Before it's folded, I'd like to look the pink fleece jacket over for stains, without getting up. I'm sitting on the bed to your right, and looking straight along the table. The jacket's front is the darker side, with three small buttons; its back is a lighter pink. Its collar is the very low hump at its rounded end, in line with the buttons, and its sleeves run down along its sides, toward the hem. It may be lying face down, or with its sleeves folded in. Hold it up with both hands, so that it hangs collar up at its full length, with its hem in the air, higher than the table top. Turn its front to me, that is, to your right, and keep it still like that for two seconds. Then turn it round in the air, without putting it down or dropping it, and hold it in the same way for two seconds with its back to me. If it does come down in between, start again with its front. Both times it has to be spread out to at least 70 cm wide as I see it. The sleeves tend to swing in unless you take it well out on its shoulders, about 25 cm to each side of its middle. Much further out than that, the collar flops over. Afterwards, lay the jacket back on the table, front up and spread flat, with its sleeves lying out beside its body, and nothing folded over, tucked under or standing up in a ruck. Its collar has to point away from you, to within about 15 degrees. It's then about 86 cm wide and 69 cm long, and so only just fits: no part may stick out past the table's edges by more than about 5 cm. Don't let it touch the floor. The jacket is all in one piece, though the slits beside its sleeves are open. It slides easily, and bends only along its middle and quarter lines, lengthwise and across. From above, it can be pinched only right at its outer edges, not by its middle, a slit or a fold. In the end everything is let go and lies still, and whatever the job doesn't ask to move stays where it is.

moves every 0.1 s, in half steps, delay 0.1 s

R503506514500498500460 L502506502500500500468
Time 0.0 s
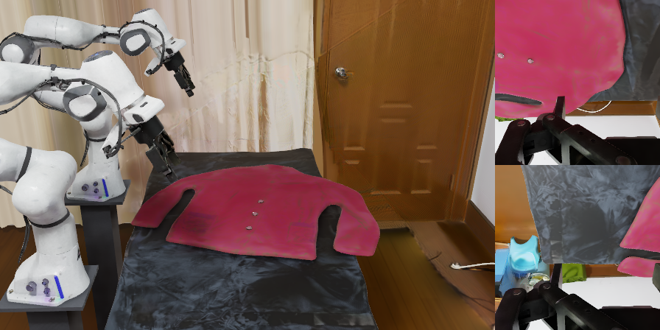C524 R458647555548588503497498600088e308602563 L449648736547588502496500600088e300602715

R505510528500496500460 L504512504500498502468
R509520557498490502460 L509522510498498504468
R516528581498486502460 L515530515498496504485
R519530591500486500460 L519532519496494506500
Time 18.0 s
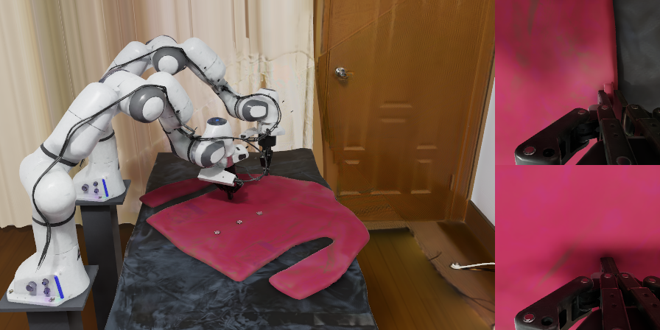C524 R484737699512596525408501538000e420609606 L519737750497599484527516595010e426609726

R490506503 L588494414496558498490
R490506503 L568492427496548498490
R488506503 L560492427496544498490
R488506503 L552492428494542498490
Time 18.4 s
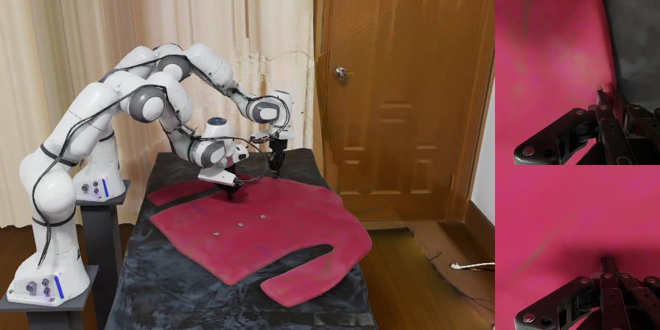C524 R484737699512596525408502538000e420609606 L528738743494599486543516589012e430615725

R488506503 L548492430494542498490
R488506503 L539492434494538498490
R488506503 L535492436494536498490
R488506503 L531492437494534498490
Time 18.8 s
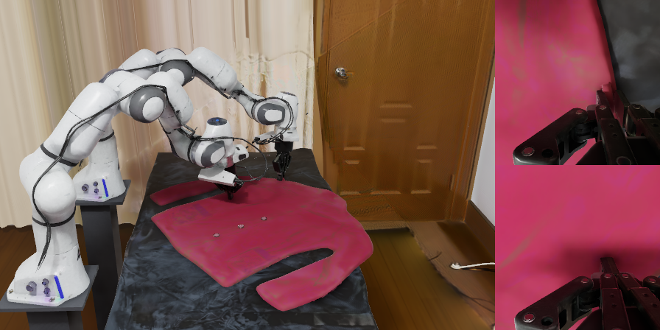C524 R484737699512596525408502538000e420609606 L533738739493599487552515584013e433619724

R488506503 L529490439494532498490
R488504503 L527490439492532498490
R488504503 L523490441492530500490
R488504503 L521490441492530500490
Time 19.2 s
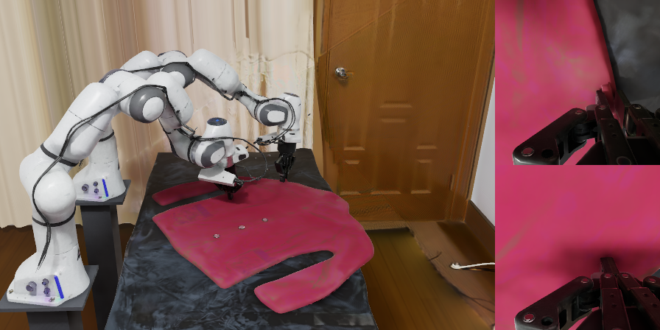C524 R484737699512596525408502538000e420609607 L535738736492599487556515581014e434621723

R488504503 L521490441494530500490
R490504503 L517490445494530500490
R490504503 L515490449494526500490
R490504503 L510490452492524500490
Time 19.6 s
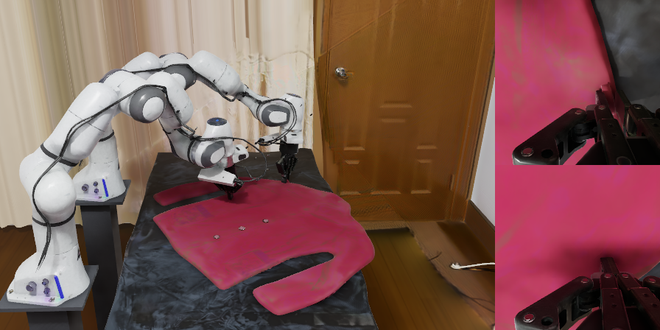C524 R484737699512596525408501538000e420609607 L537738735492599488559515580014e435622723

R490504503 L508490456492524500490
R490504503 L508490456492524500490
R490504503 L508490456492522500490
R490504503 L508490456492522500490
R490504503 L506490456492522500490
R492490496 L506490458492522500490
R495478488500502504500 L506490458492522500490
R504464462498508506540 L506490458492522500490
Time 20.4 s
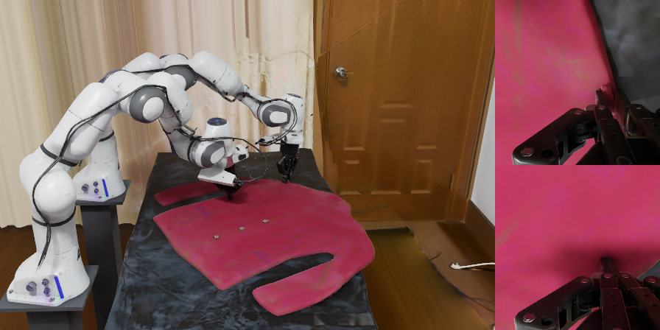C524 R484737699512596525408501538000e421609606 L537738734491599488560515579014e435623722

R515448439498512510540 L506490458492522500490
R522438421495516512540 L506490458494522500490
R529434401495516512540 L504492466494520500490
R531430393498516510530 L503492474494520500490
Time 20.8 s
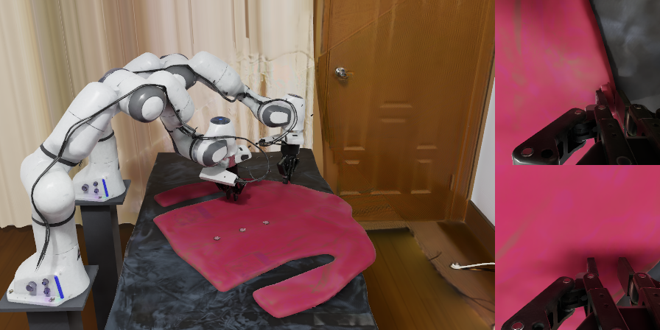C524 R487736693510597522410500543033e421607604 L538738732492599487560516578015e435623722

R529426395500514510517 L501492478494518500490
R514434421500508508500 L501492480496518500490
R514436423500506506500 L501492480496518500490
R514438421502506506500 L501492480496518500490
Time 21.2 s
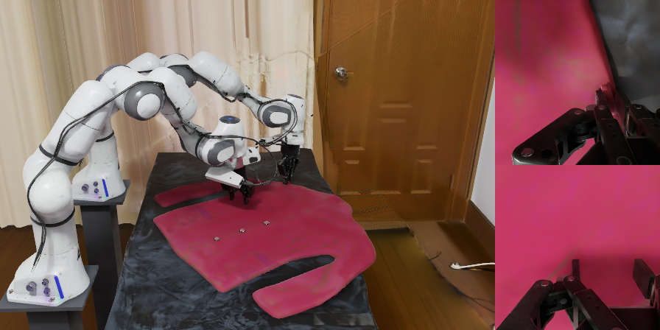C524 R493732682508598520413497550056e421604598 L538738731492599487561516578015e435623722

R518440411502506508500 L503492480496518500490
R514444425502504506500 L503492480496518500490
R518444421502504506500 L503492480496518500490
R518444419502504506500 L503490480496518500490
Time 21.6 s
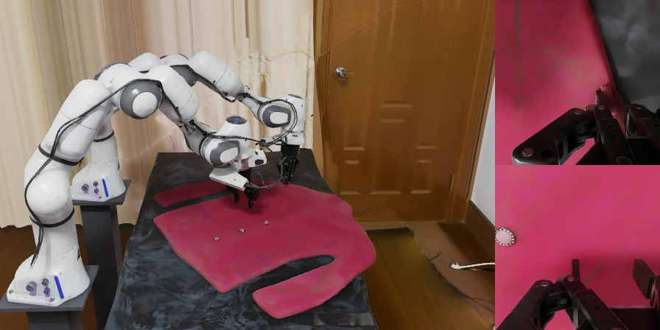C524 R498729670507598519416496554056e421601593 L538738731492599487561516578015e435623722

R520444411502504506500 L503490480496518500490
R514446427502504506500 L503490480496518500490
R516446423502504506500 L503490480496518500490
R516446421502504506500 L503490480496518500490
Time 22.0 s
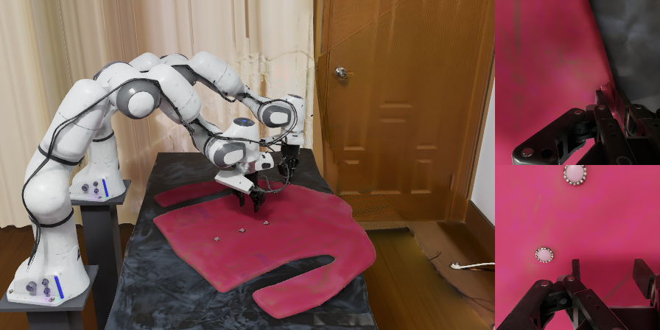C524 R503728660505598517418494557056e422599588 L538738731492599487561516578015e435623722

R522446413502504506500 L503490480496518500490
R516448429 L503490480496518500490
R518450425502504504500 L503490480496518500490
R520450421502504504500 L503490480496518500490
